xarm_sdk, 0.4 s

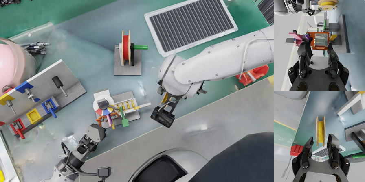R 308 -217 105, 3 -7 -100, 93 38 0, 48. L 354 53 102, 22 -98 1, -1 -2 -100, 50. Camera 224 2 891, 20 -16 -97, -62 -78 0
right.set_servo_cartesian([307.5, -216.7, 104.9, 179.8, 4.4, 112.2])
right.set_gripper_position(335)
left.set_servo_cartesian([354.4, 52.6, 101.7, -89.2, -0.9, -167.5])
left.set_gripper_position(351)

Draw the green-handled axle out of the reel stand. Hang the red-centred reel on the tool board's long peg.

right.set_servo_cartesian([307.8, -216.5, 149.9, 179.9, 4.5, 111.5])
right.set_gripper_position(336)
left.set_servo_cartesian([349.4, 71.0, 101.4, -89.1, -0.9, -167.5])
left.set_gripper_position(390)
